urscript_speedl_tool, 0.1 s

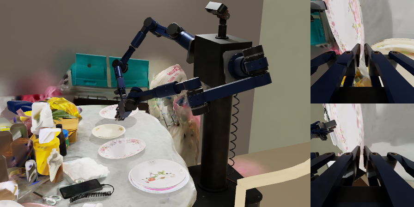R -191 785 2141, 23 61 -76, -11 79 60, 7. L -218 787 1911, -38 68 62, 24 72 -65, 9. Camera 851, 0 34 94, 100 0 0

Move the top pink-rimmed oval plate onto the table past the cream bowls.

speedl(in_tool([0.000, 0.041, -0.042, 0.02, -0.05, -0.01]), a=5) # right
rq_move(255) # right
speedl(in_tool([0.032, -0.030, 0.044, 0.01, -0.02, -0.04]), a=5) # left
rq_move(255) # left
